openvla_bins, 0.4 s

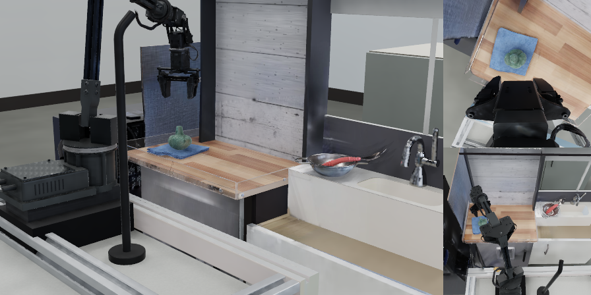R -97 -124 1398, 0 97 26, 95 8 -31, 49. Camera 387, 0 -97 -26

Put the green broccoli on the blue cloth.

done
